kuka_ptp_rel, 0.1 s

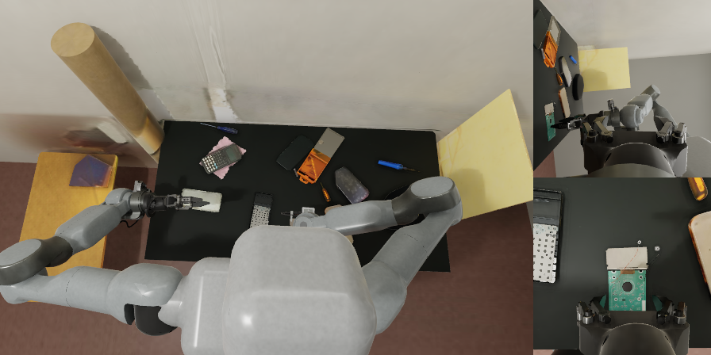R joints 13 46 -98 126 142 9 61, 200 -138 25, 0 0 -100, -1 -100 0, 79. L joints 30 -10 48 -91 -99 35 79, 275 201 287, 6 -99 11, -9 10 99, 80. Camera 63 -2 1274, 29 0 -96, 4 -100 1

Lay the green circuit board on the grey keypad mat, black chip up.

R: PTP_REL {A1 -0.26, A2 0.12, A3 -0.11, A4 -0.32, A5 -0.23, A6 0.05, A7 -0.24}
R: GRIP(80.4)
L: GRIP(79.7)
